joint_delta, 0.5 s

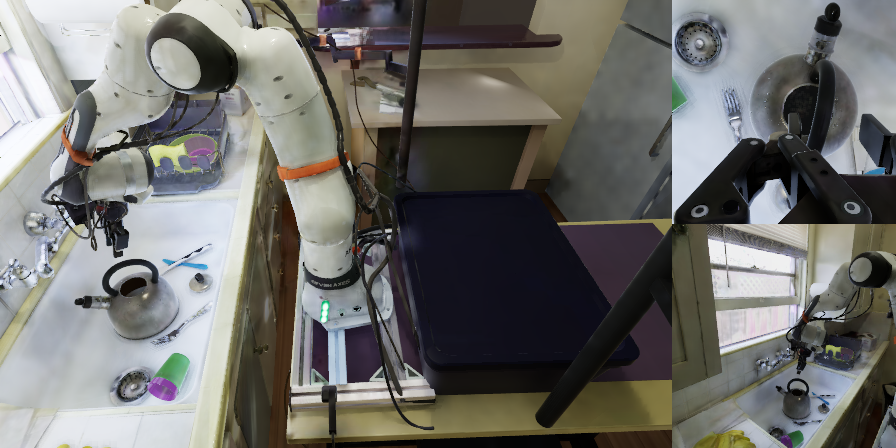R joints 0 17 -12 -133 40 158 90, 553 -118 120, 25 15 -96, 65 -76 5, 46. Camera -13 617 852, -1 -75 -67, -100 1 0

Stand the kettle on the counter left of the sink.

R480506517486591535515499
